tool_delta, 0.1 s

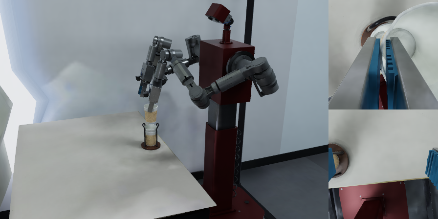R -127 615 1950, -26 95 -16, -20 11 97, 74. L -70 634 1747, -24 95 18, 3 -18 98, 4. Camera 857, 0 34 94, 100 0 0

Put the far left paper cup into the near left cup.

R499499501500500500501 L499499505500499499497
